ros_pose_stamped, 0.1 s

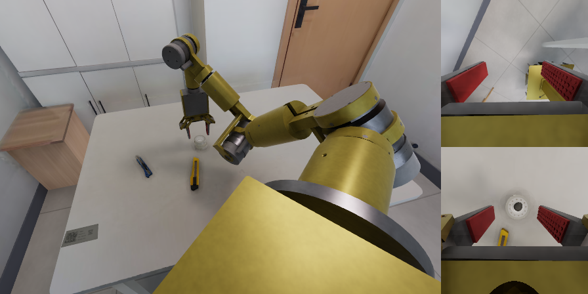R 488 -511 69, 0 0 -100, -60 -80 0, 69. L 411 425 67, 0 -2 -100, -1 -100 2, 83. Base. Head -54 46. Camera 36 -52 644, 42 -56 -71, -81 -59 0
right_pose: {position: {x: 0.4880, y: -0.5110, z: 0.0685}, orientation: {x: -0.948, y: 0.319, z: 0.000, w: 0.001}}
right_gripper: {position: 0.0690}
left_pose: {position: {x: 0.4108, y: 0.4255, z: 0.0671}, orientation: {x: 1.000, y: -0.004, z: -0.001, w: 0.011}}
left_gripper: {position: 0.0830}
base: {forward: 0.0000, left: 0.0000, turn_left: 0.000}
head: {pan: -0.938, tilt: 0.798}

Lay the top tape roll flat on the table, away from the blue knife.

right_pose: {position: {x: 0.4904, y: -0.5122, z: 0.0655}, orientation: {x: -0.948, y: 0.320, z: -0.004, w: 0.002}}
right_gripper: {position: 0.0717}
left_pose: {position: {x: 0.4109, y: 0.4254, z: 0.0673}, orientation: {x: 1.000, y: -0.004, z: 0.000, w: 0.011}}
base: {forward: -0.0001, left: 0.0001, turn_left: 0.000}
